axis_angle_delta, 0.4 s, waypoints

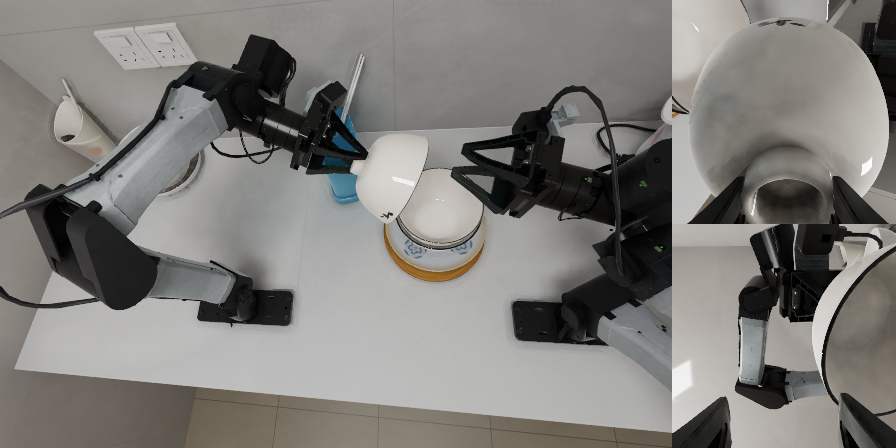R 145 -91 320, 27 96 11, 5 10 -99, 55. L 190 63 267, -24 -89 -40, -6 -40 92, 41. Camera -114 -9 727, 39 18 -90, 8 -98 -16

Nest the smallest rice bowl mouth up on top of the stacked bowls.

right position: -0.1 0.1 0.1; rotation: 0.28 0.08 0.96 0.5; gripper: 5.6
left position: -0.3 -0.1 1.6; rotation: -0.89 -0.38 -0.24 4.3; gripper: 0.0
